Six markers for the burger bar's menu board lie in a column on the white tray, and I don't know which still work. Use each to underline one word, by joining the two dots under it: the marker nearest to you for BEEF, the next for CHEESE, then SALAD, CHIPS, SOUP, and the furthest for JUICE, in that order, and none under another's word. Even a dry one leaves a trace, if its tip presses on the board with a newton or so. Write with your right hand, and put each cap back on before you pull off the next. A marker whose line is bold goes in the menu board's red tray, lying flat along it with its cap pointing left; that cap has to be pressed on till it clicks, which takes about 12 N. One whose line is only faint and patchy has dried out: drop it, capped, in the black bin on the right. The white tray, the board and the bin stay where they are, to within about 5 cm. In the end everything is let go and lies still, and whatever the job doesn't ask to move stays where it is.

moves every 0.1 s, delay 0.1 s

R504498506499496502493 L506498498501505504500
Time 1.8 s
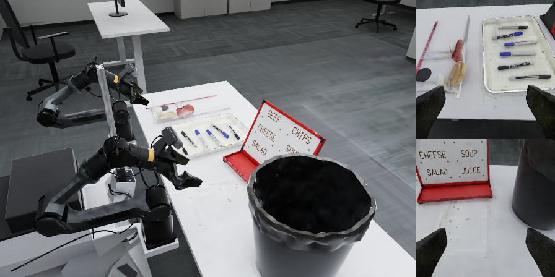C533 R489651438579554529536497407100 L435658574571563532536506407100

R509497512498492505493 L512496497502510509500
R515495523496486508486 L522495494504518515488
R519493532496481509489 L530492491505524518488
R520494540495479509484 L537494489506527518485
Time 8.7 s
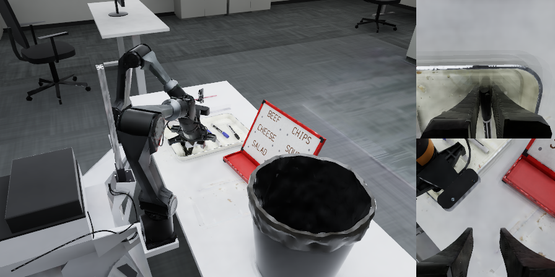C533 R492669499519588543592500460033 L479707537498600501408498461014

L508468500495480502490
L510475499492471503490
L511482499490466504490
L512485498490464505490
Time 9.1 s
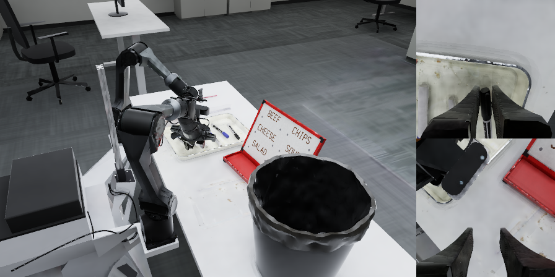C533 R491670500519588543592500460033 L482699536496600495418494443014

L512487497490463505490
L512488497490463505490
L512489498489463505490
L512489498489463505490
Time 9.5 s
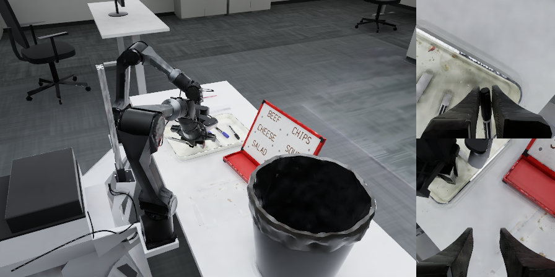C533 R491670500519588543592500460033 L486696535496598483447483417014

L513489498489463505490
L513489497489463505490
L514489497490463505490
L516488497490463504490
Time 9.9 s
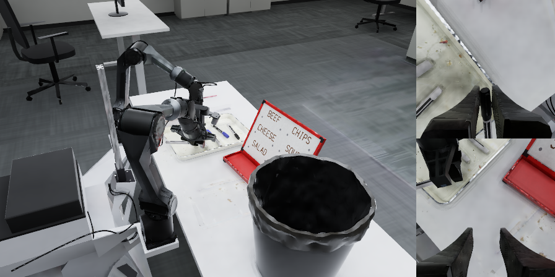C533 R491669500519588543592500460033 L489694534499596471485472405014

L517487498490463504490
L518486499490463503490
L519485499490463502490
L518485499490463502490
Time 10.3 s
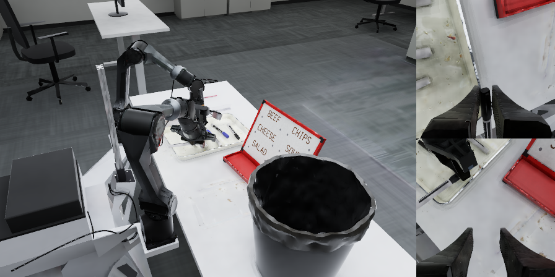C533 R491669500519588543592500460033 L493691532505593464525463410014

L516486498489462502490
L514487497489462503490
L512487494490462503490
L510486492490462504490
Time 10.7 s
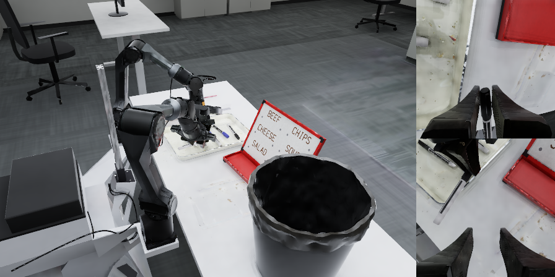C533 R491669500519588543592500460033 L498688530518590459559457432014

L508487491491467503490
L506488490492471502490
L504490492494478501490
L503492494495482501490
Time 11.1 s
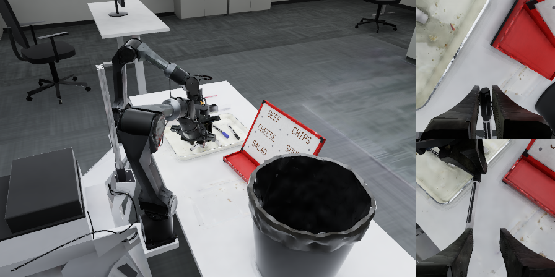C533 R491669500519588543592500460033 L501685527528587460581456461014

L502494498497488500490
L501495500498492500490
L500496501500496499490
L500496502
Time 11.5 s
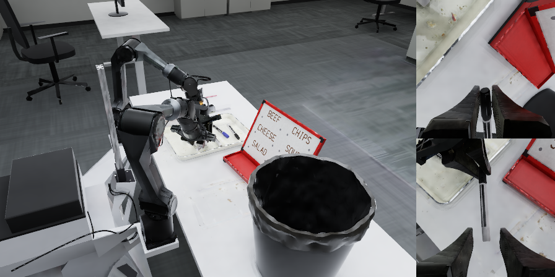C533 R491669500519588543592500460033 L502684525532586461587457475014

L500496502
L500496502
L499497502
L499499501
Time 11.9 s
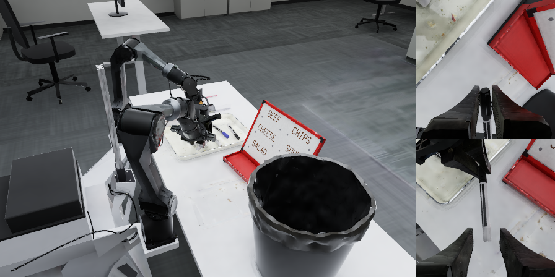C533 R491669500519588543592500460033 L502683525533586462586456475014

hold
hold
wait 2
R501508504501495500500
R502517507501491500500
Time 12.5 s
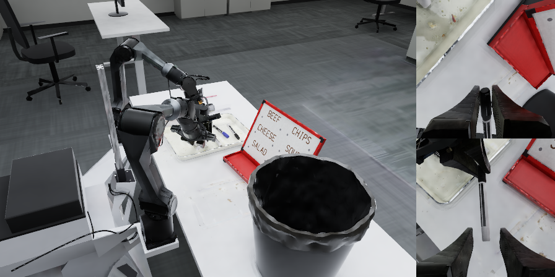C533 R492669500519588543592499460033 L502683526533586462586456475014

R503525511500492500500
R503531510499496501500
R503524507
R502516503
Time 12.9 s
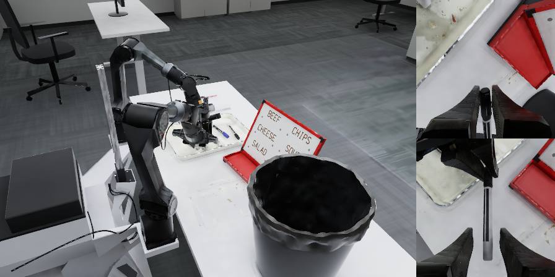C533 R492676504516588546595499468033 L502683526533586462586456475014

R501508499500500501490
R500504496500500501490
R500503495499500501471
R499502494499501501475
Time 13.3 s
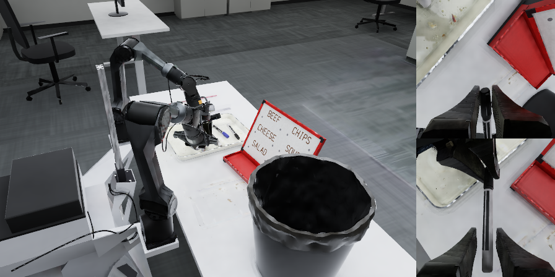C533 R493678505516587546595499469019 L502683526533586462586456475014

R497504491497501502487 L504500504501499499490
R496506487496501502488 L506500509501499498490
R494508482494500503488 L509501514502498497490
R492509478492500504490 L512501519503497496490
R490510474491500504490 L514502523504496495490
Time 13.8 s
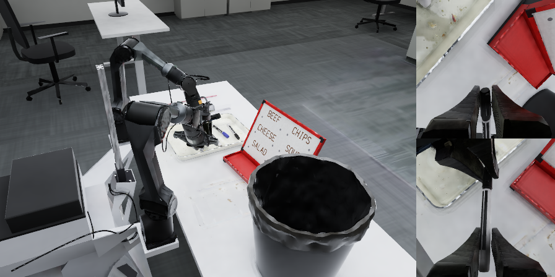C533 R493678505516587546595500468013 L502683526533586462586456475014

R489511470490500504490 L516502528505495495490
R489508469492499503490 L515503528504496496490
R489506468493499503490 L513505527503496497490
R490502470496499501490 L508505519501498499490
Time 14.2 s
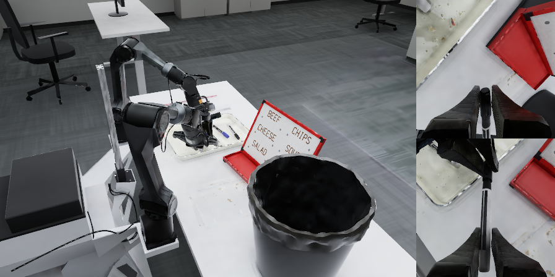C533 R492677502515588545595500467013 L503684529535586463586455476014

R494497479500500500490 L499502500498502502490
R507489473503501499490 L491503502497503503490
R517487462 L487503511498502503490
R529482475500507501490 L487503517
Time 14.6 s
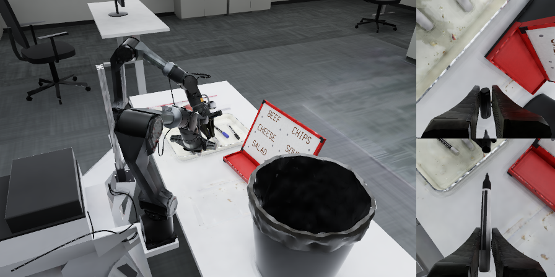C533 R492675494516588545595499468013 L504684532536586463585454475014

R536478495499512502490 L489501517
R541473521499518502490 L492500512
R545472535499521502490 L493500508
R546473541498523502490 L495500504
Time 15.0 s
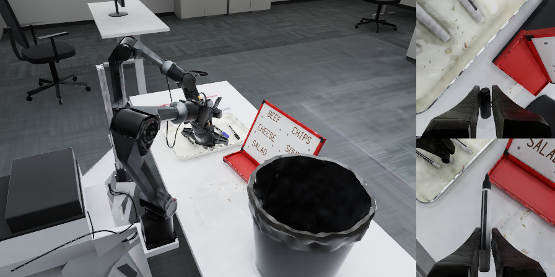C533 R504667495521588543589500455013 L501684537536586464585454475014

R545474542497524502490 L496501502
R544475542497523502490 L497501500
R543477541497523502490 L497501500
R538487532497517502490 L498500500
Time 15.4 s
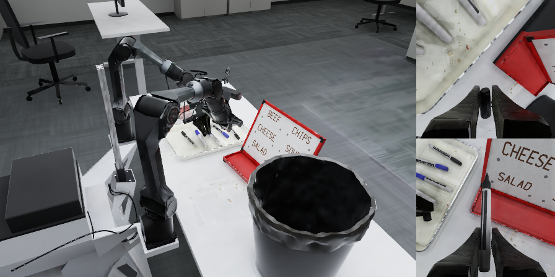C533 R521658511531588535575500434013 L501684538536586463585454475014

R532497524497512502490 L498500500
R524505513497506502490
R519509507498503501490
R514508501
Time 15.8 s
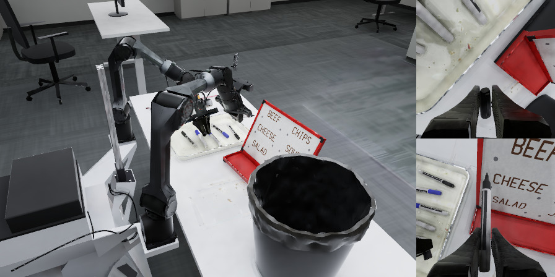C533 R531657521534589530567500425013 L500684538535586463586455475014

R510505499
R506501499
R504499499
R503499498
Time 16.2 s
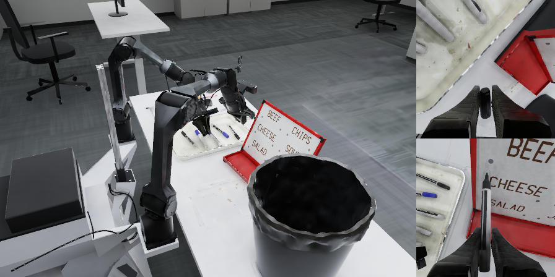C533 R533659521534590529566499424013 L500684538535586462586455475014

R503499498
R502499498
R502499498
R501500498
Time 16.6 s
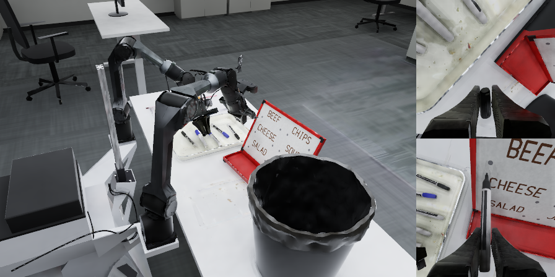C533 R534658521534589529566499425013 L500684538535586462586455475014

hold
hold
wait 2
R505500504
R512500509
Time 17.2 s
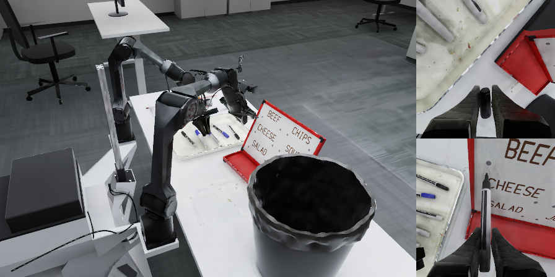C533 R534658521534589529566499425013 L500684538535586462586455475014

R514503510
R512506508
R510506502
R509505498
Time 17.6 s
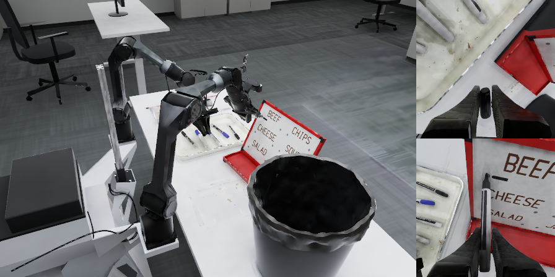C533 R538659524535589529566499425013 L500684538535586462586455475014

R512505490
R516505484
R520504474
R524504467
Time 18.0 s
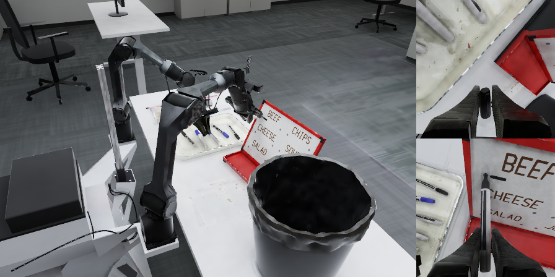C533 R539659522532590530568500426013 L500684538535586462586455475014

R527502463499503499490
R527501464500503499490
R520500475501503499490
R518500477501503498490
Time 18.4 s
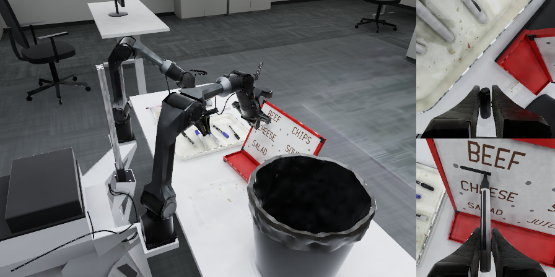C533 R545659511531591529567501426012 L500684538535586462586455475014

R517500479501502498490
R518500478
R515499484
R513500487
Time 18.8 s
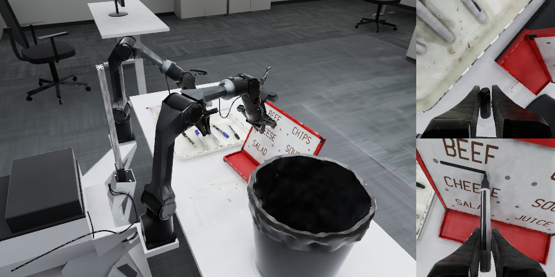C533 R548659505531591529567501426012 L500684538535586462586455475014

R512499488501502498490
R513499487501503498490
R512499488501502498490
R512499489501502498490
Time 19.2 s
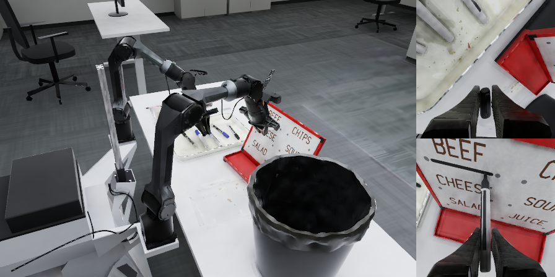C533 R550659502531591529567501426013 L500684538535586462586455475014

R511500489501502498490
R511499489501503498490
R510499491501503498490
R508499494501503498490
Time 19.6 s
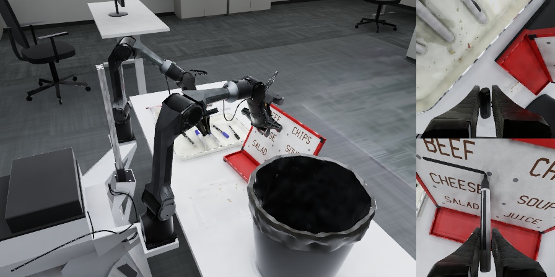C533 R551659499531591529567501426013 L500684538535586462586455475014

R507499496501502498490
R507500496501502498490
R507500497501502498490
R500500500500500500490
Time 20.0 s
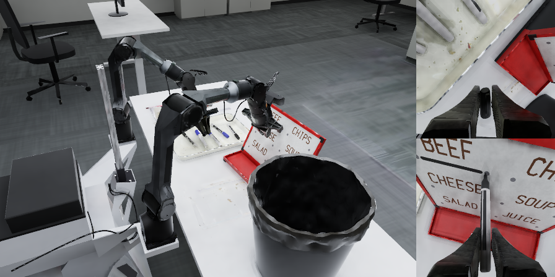C533 R552659499531591529567501426013 L500684538535586462586455475014

R500500500
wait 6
R491496495
R481491490
R460495485501495499490
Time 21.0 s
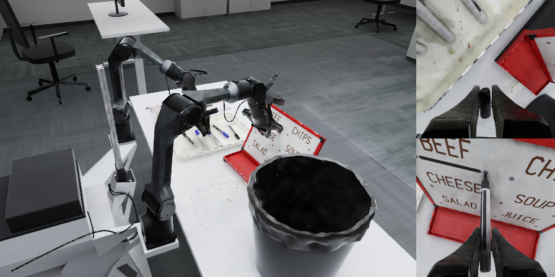C533 R551659498531591529567501426013 L500684538535586462586455475014

R442500484502490499490
R429511487502484498490
R423517492503480498490
R421521494504478498490
